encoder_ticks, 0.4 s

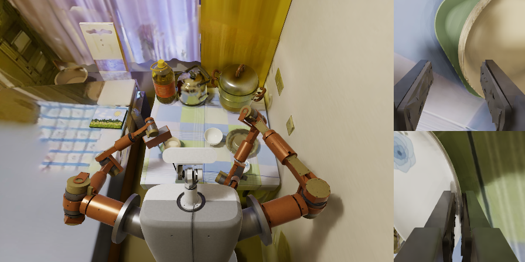R joints 18 94 -38 -112 53 98 -97, 306 -256 39, 56 -27 -78, -71 33 -63, 2. L joints 13 73 -47 -96 -49 110 -99, 462 221 92, 4 -6 -100, 49 -87 7, 28. Camera -181 -37 1265, 54 3 -84, 1 -100 -2
2250,3122,1621,771,2654,3162,941,2,2192,2884,1518,951,1489,3302,920,28

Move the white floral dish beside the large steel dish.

2273,3178,1591,802,2590,3096,834,0,2173,2870,1456,871,1444,3404,891,33
